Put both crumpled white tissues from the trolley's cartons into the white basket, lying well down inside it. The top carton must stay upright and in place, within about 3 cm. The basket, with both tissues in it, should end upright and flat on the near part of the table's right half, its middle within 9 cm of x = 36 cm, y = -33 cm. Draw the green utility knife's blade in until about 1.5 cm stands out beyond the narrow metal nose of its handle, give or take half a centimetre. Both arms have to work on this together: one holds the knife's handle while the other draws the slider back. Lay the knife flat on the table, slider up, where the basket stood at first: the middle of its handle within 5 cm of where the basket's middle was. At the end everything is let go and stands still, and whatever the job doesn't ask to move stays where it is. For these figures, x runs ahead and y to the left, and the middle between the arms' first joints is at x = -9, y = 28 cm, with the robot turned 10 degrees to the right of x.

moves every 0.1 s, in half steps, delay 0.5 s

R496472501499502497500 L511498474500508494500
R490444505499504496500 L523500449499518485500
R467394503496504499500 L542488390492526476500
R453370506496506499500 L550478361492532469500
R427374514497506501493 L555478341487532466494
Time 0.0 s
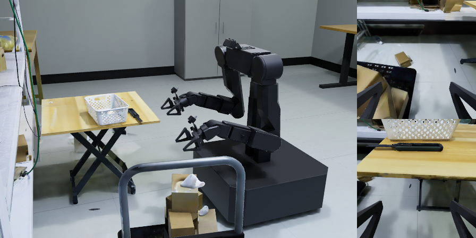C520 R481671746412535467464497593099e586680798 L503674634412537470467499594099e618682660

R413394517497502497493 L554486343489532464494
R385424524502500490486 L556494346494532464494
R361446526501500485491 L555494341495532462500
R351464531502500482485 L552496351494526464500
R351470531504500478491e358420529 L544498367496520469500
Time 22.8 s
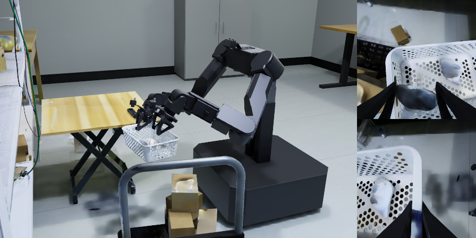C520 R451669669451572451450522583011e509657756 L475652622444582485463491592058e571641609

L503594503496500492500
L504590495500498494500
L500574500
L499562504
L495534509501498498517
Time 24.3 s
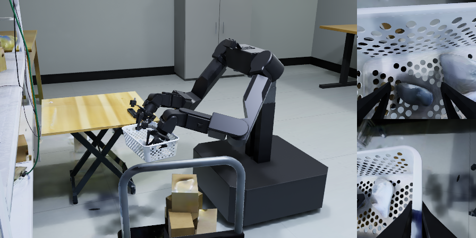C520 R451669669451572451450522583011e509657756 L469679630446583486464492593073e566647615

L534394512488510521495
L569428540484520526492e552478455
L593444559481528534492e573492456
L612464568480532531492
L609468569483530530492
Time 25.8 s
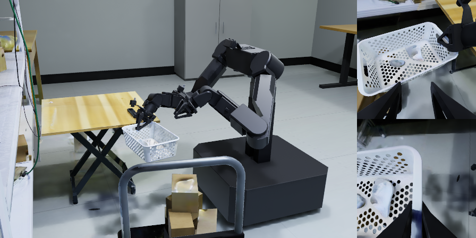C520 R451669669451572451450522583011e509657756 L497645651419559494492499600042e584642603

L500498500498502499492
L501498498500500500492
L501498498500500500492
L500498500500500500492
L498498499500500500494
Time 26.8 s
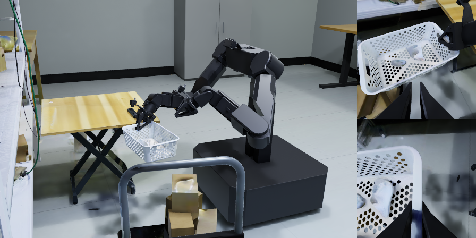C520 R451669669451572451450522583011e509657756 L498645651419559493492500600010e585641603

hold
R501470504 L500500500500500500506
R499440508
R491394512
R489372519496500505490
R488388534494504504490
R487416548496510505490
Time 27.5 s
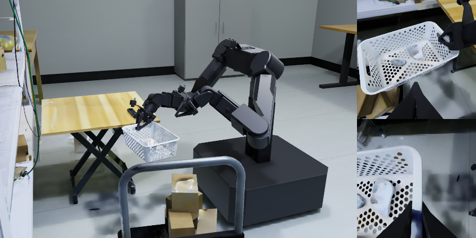C520 R451669669452573451450523584011e508656756 L498645651419559493492500600000e585641603

R483454583497520501490e478480556
R480470603497524501490e480484574
R477482630502528505490
R483494634503532503490
R488504638500532500490
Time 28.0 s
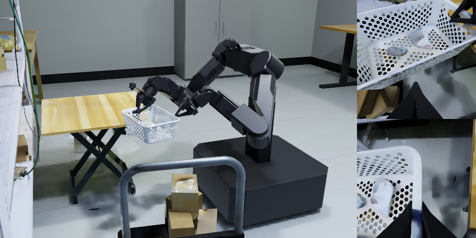C520 R451647673452573451450523584011e501648758 L498645651419559493492500600000e585641603

R490518645501534498490e507492609
R486512652500536500490e507480615
R483506653506534502490
R487506642504534499490
R490516641503534497490e517460602
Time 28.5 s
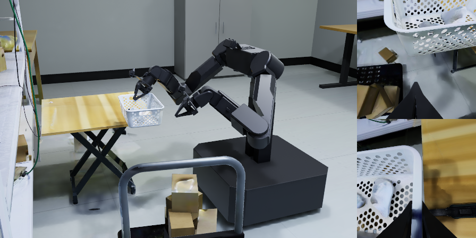C520 R445639702440572465473523593011e498645776 L498645651419559493492500600000e585641603

R486512652507534498490
R485508648504534499490
R488514645501534496490
R486514652501538496490e537468581
R481510659503540499490e536462577
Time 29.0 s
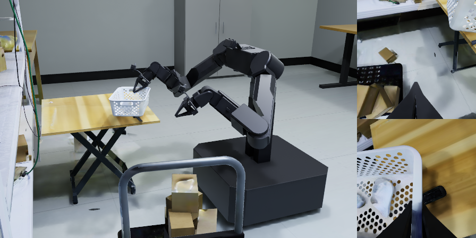C520 R440640739433572485505524597011e500639801 L498645651419559493492500600000e585641603

R481508665507540498490
R485518660502540494490
R485518660502542494490
R484514662501542496490
R484512662501542496490
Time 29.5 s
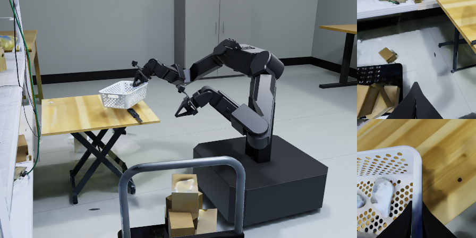C520 R436640773431572506532523592011e507632821 L498645651419559493492500600000e585641603

R490518641500536494490e522488527
R493520621500530494490
R498530589501522496490
R501546562501516496490
R506574532500508494490
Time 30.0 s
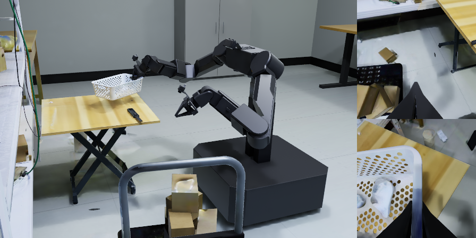C520 R431640809436572528558522578011e514627833 L498645651419559493492500600000e585641603

R504588512498504495490
R506586496494502494490
R510572497495502492490
R506538506498504495540
R505526508499504497540e505520491
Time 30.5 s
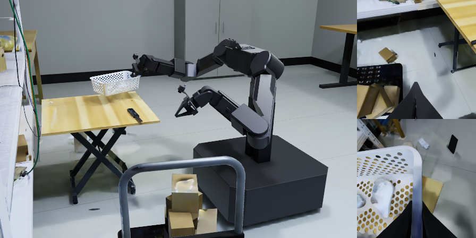C520 R429642830442570540571521567011e518627836 L498645651419559493492500600000e585641603

R505522504499502497532e505518491
R507530498496502494512
R509532499498502493500
R508530501498502493500
R506524500
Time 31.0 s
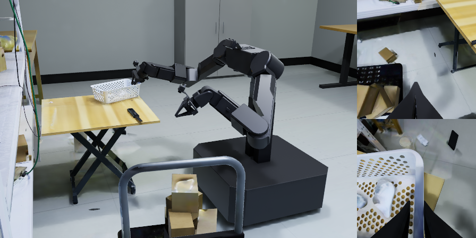C520 R429653831442571540572521566028e520635834 L498645651419559493492500600000e585641603

R504512501
R501504503
hold
hold
hold
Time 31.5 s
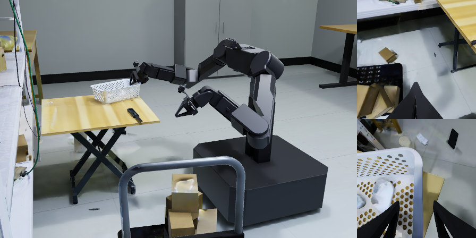C520 R429655831443572539572521566049e520636833 L498645651419559493492500600000e585641603

hold
R500474500
R500446500
R496414499503496503506
R492386505508494507506
R494402494510486508500
R497432480511478506500
R504462455512462502500
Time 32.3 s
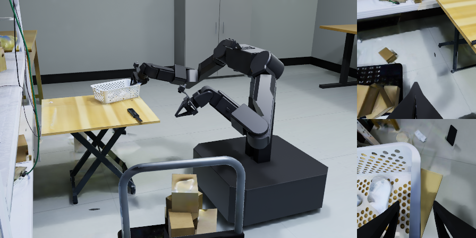C520 R430656830446575538574520564049e520635833 L498645651419559493492500600000e585641603

R506472441515448501500
R515480440518444502500
R515476440518444502500
R517470436516442502500e528464534
R514470437516442502500e525460532 Le498490495
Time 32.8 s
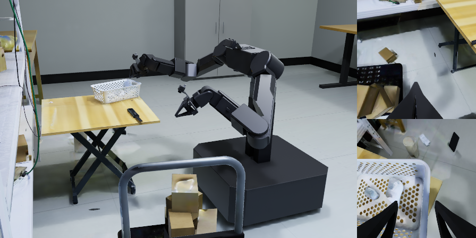C520 R429641827442574535566517573054e519626838 L498645651419559493492500600000e585641603

R517472442521442501500 Le498488495
R517484436517442500500 L497496501
R517486436519442500500 L497492503
R515484440519444500500 L497496503
R512486438516444502500 L487498519499514502500
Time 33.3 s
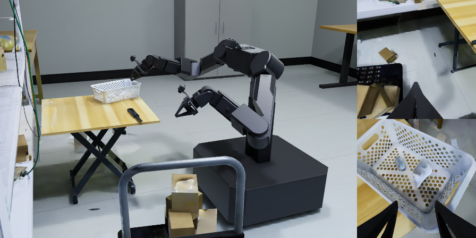C520 R431640809431572510521506598054e525624843 L498645651420559493492500600000e585641603

R504486436513444505500 L477502534500526500500
R495488443511446506500 L464504542499536497500
R490496445509446505500 L448508551499546497500
R485504441504446506500 L439506550496548499500
R482510432500446506500 L436512553497548497500
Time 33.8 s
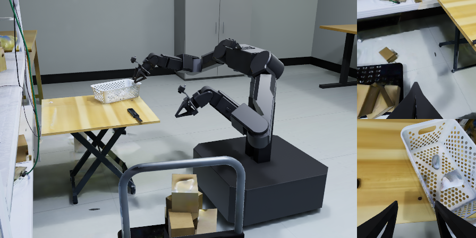C520 R435639791434573483467492594054e527619846 L498645652420559495494500600000e584640602

R481516429500446506500 L433512561499550496500
R480512431502446507500 L435518562498550493500
R477510434502446507505 L432518558498550493500
R475508434500448506505e432506429 L430518560498550493500e405482545
R478514437501448503500 L433520550498542493500e410484550
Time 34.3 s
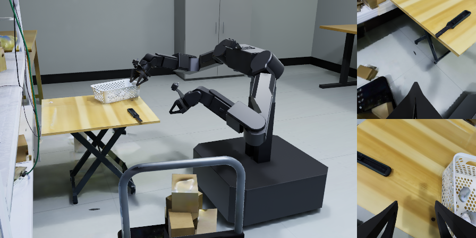C520 R436639774446572456424481562054e522617843 L490646668426560529538502592000e579636602

R480516438501448498500 L439520546501534492500
R485530454501454485500 L453518530498524493500
R491542467501458473500 L460512522499516496500
R495548479503464469500 L477510511501508496500
R498532495510470472500 L486508503
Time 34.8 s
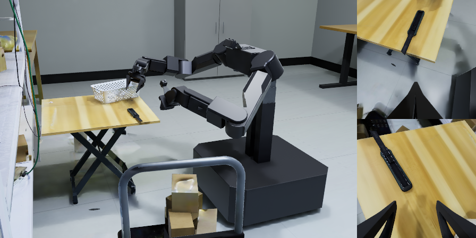C520 R435645755472570435404475513058e507619829 L478647686452563561580503560000e561629607

R499524502513474481500e449382392 L494506500
R504530501514476484500e460416386 L497504503
R498518510513484492500e477448422 L495504502
R491504518513496498500 L495504502
R488490515506502502500 L497504503
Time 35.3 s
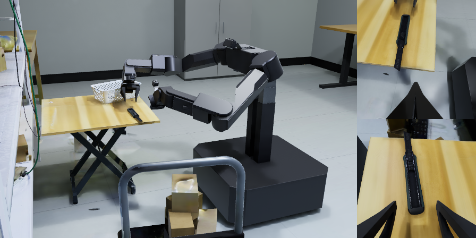C520 R435656744513570430404490473058e491609806 L471649693466565568590501544000e549626615

R490486511 L498500506
R492484505 L499500504
R492484504 L499500502
R494488504
R499496504
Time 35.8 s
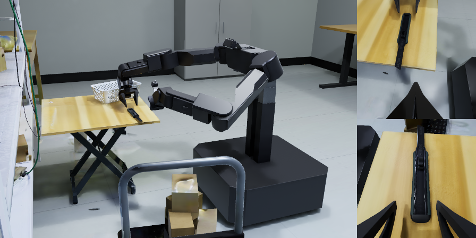C520 R437662743529572436408501460058e484596790 L471650692466565568590500544000e549626615

R501498504
hold
hold
hold
hold
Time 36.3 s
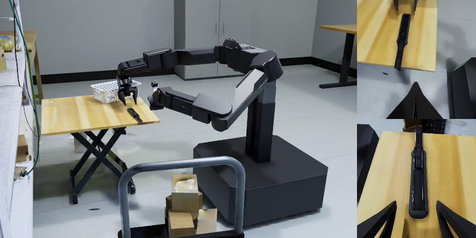C520 R436661744528572437408501460058e484595790 L471650693466565568590500544000e548626615

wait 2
R499514497496502499500
R498530493494502498500
R498542493
R504554495499502496500
R510556491
R509552493
R508540496
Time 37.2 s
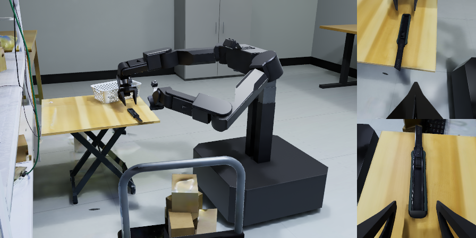C520 R435660744527572436408499460058e484595789 L471650693466565568590500544000e548626615

R508530496
R508522495
R508522495
R509520493
R509520493
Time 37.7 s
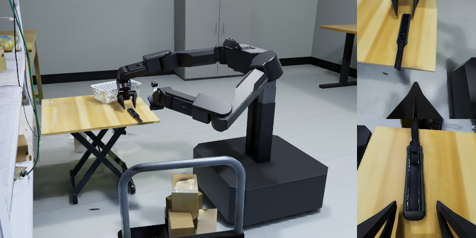C520 R434666743526569433408498462058e483598787 L471650693466565568590500544000e548626615

R506516494
R503510497
R500504500
hold
hold
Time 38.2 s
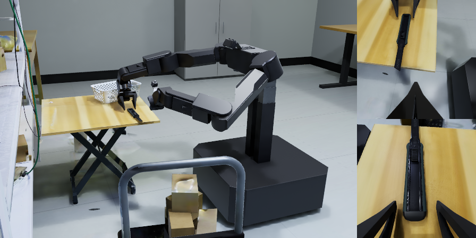C520 R434668743527570433408499462058e483599786 L471650693466565568590500544000e548626615

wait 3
R500504500 L500500500500500500490
R499506502
R502506501500500500460
R502504501500500500460
R502504501500500500460
R502504501500500500467
R502504501500500500467
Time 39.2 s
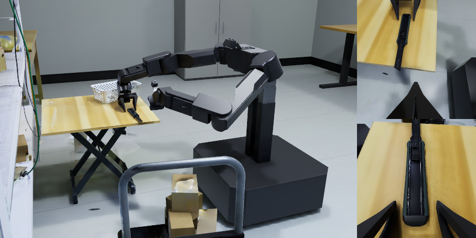C520 R435669743527570434408500461058e483600785 L471650693466565568590500544000e548626615

R503504499500500500467
R502506501
R503506503
R504496501
R503486503
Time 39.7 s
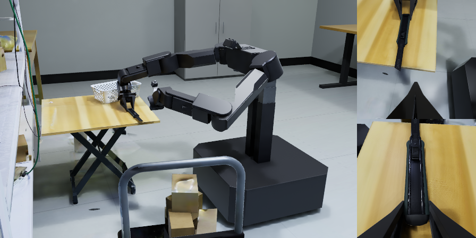C520 R435669743527570434408500462034e483600785 L471650693466565568590500544000e548626615

R506470502
R506452500e503468527
R525452501 L491508518
R540458506 L484516539
R558462499489498502490 L472532573
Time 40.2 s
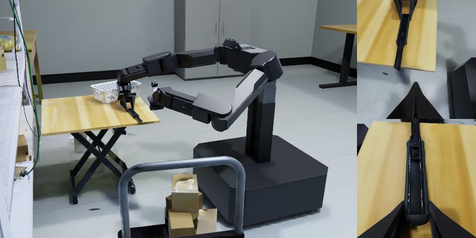C520 R434669743527570434407500462034e483600786 L471650693466565568590500544000e548626616

R571486498492498499490 L464544593
R553502494492496499490 L466546590501502498500
R525510502494496504490e511494527 L470546576
R508514503e501478509 L476540549
R507522517506496502490 L483536534500500494500
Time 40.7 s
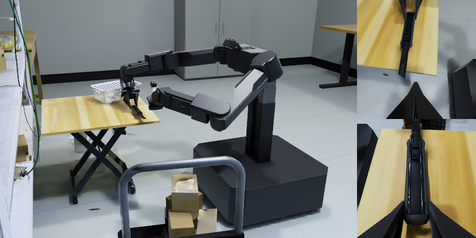C520 R441665742526573437407501463034e486599797 L468651697465564568590501544000e546626619

R495508513 L492526516
R496504511 L496518505
R496502511 L500510500
R495502513 L500510500e504514506
R496502511 L502508501
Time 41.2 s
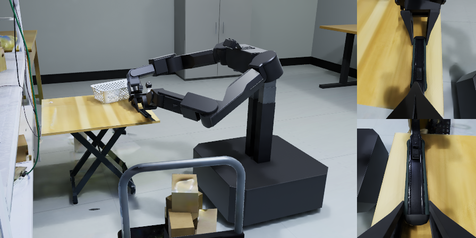C520 R451669740529569433408501461034e490606807 L461657716466564569590502543000e536629632

R495504513 L502506505
R498502510 L503504503
R498502510
R498502510
R498502510
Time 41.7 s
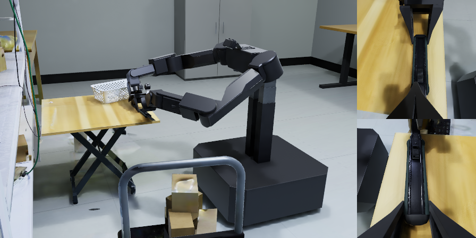C520 R451669740529569433408500461034e490606807 L460659716467565569590501543000e535629635

R498502510
R498502510
R498502510
R498502510
R498502510
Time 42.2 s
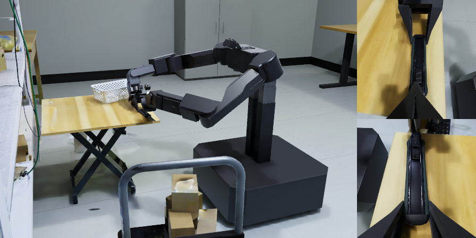C520 R451669740528569433408500461034e490606807 L460660717467564569590500543000e535630635

R498502510
R498502510 L506516496
R498502510 L512534491
R498502510 L512540491
R498502510 L507536492
R498502510 L495524496
R498502510 L490518503
R498502510 L487512519
R498502510 L485510537
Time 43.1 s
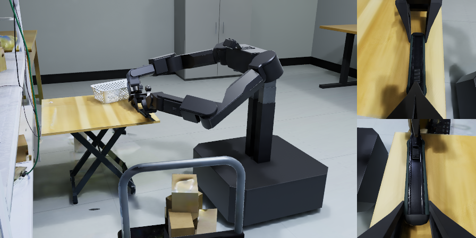C520 R451669740528569433408500461034e490606807 L461663718467564570591500542000e536632636

R498502510 L483508543
R498502510 L485506535
R498502510 L487506523
R498502510 L489504517
R498502510 L490504516
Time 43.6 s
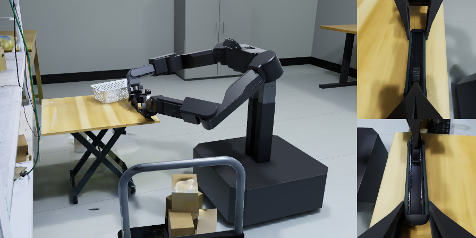C520 R451669740528569433408500461034e490606807 L460667720467563570590500543000e535634638

R498502510 L491506514
R498502510 L492504510
R498502510 L492504510
R498502510 L492504510
R499502508 L491506512
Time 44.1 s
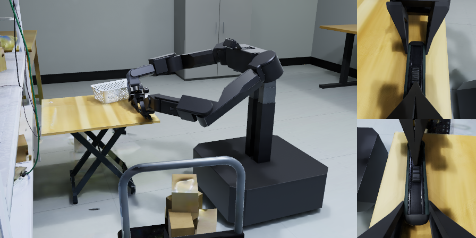C520 R451669740528569433408500461034e490606807 L457667728467563570590499543000e532633645

R498502510 L494506504493500502500
R498502510 L497504501
R498502510 L499504496
R498502510 L499504496
R499502508 L499504496
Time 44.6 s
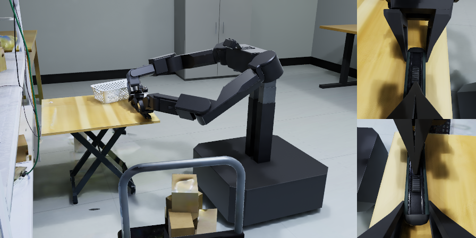C520 R451669740528569433408500461034e490606807 L455667731467563570590499543000e530632648

R498502510 L499504496
R499502508 L499504496
R499502508 L501504496
R498502510 L499504496
R498502510 L501504496
R498502510 L499502496
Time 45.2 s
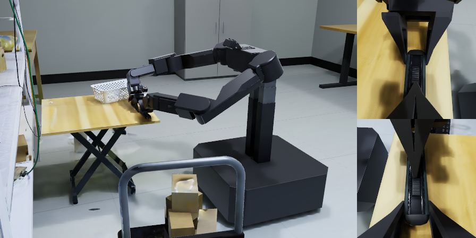C520 R451669740528569433408500461034e490606807 L455667732467564570590500543000e529632649

R499502508
R498502510
R499502508 L501494498
R499502508 L500486500
R499502508 L499462502
R498502510 L499438502
R499494508e497472501 L502424494506500502500
R498486510e497464501 L503412486509500505500
R500470513 L512422455508500507500
R495446507499502502490 L525436437508500507500
